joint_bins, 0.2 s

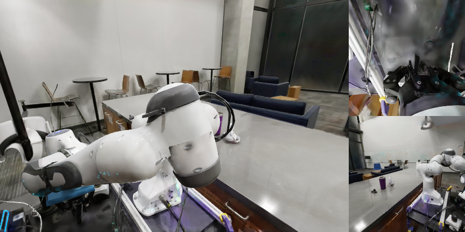R joints 80 -71 101 -154 90 113 28, 113 345 43, 0 0 -100, 19 98 0, 36. Camera -525 341 618, 75 -56 -34, -60 -80 -2

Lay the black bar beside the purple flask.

126 127 133 129 132 129 127 108
